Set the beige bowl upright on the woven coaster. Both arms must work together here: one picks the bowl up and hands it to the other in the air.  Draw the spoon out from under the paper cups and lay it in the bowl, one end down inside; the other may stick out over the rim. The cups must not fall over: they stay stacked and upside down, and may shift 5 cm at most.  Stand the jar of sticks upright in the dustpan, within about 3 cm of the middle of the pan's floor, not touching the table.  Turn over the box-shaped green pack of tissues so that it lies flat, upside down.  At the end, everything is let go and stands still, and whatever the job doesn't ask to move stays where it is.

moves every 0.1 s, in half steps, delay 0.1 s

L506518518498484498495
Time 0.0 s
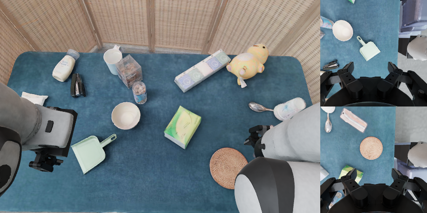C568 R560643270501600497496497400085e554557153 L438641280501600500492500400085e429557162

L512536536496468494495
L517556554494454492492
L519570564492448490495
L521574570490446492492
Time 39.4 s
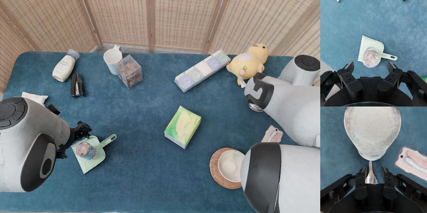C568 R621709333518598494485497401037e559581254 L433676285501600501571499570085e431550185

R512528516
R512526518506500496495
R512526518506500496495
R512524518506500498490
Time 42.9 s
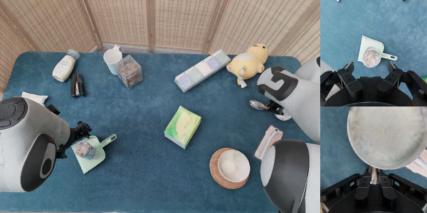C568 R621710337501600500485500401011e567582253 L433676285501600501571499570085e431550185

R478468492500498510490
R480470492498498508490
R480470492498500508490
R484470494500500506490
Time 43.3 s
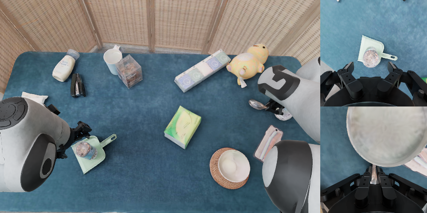C568 R620709336498600499485499401011e568581253 L433676285501600501571499570085e431550185

R490476494
R496486494
R498498490
R498506490
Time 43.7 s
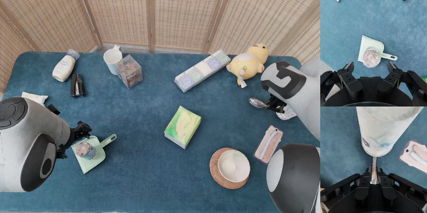C568 R619705336496600500485500401011e568579251 L433676285501600501571499570085e431550185

R500508494
R500506500
R502502504
R504500506
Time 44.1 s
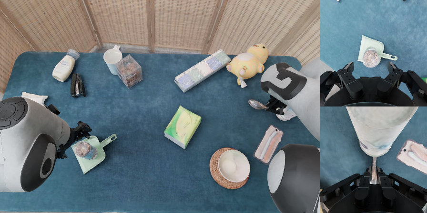C568 R618706335496600499485499401011e568579251 L433676285501600501571499570085e431550185

R504500506
R504500506
R504500506
R504500504
R504500504
hold
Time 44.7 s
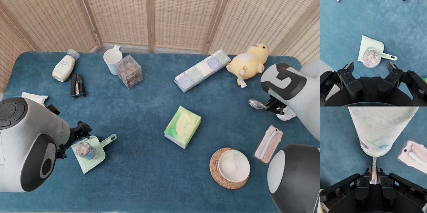C568 R618706335496600500485499401011e568579251 L433676285501600501571499570085e431550185

hold
hold
R472502500498490500490
R444502497498480500490
R418502495498476500490
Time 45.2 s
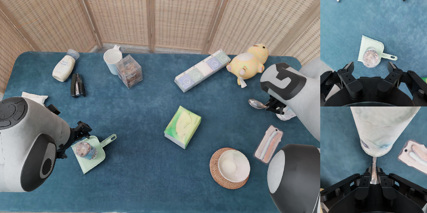C568 R617706336496600500487500401011e567579251 L433676285501600501571499570085e431550185

R402500489498476498490
R400496481498480498490
R402492475498482498490
R420474471498488498490
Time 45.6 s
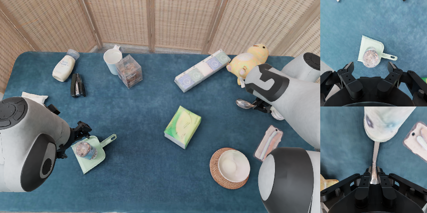C568 R601708337496600499499499400011e563576250 L433676285501600501571499570085e431550185

R436456471498494496490
R458434460492510492490
R473420446488524488490
R483412430482532486490
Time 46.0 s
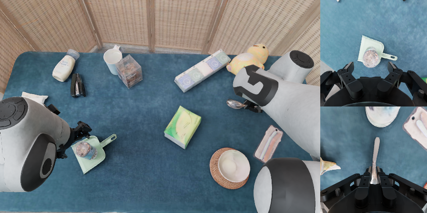C568 R594703336497600499501499400011e559572246 L433676285501600501571499570085e431550185

R483410420480536486490
R485412418478538486490
R483414416478540484490
R483422414478540484490
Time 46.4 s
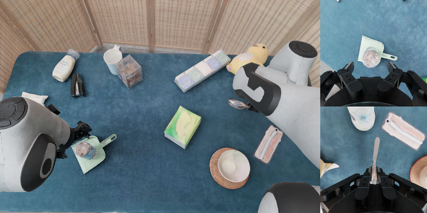C568 R591689328504599490483491402011e556565237 L433676285501600501571499570085e431550185

R483430412478540482490
R483444406480540482490
R483454400480540480490
R481468392480538478490
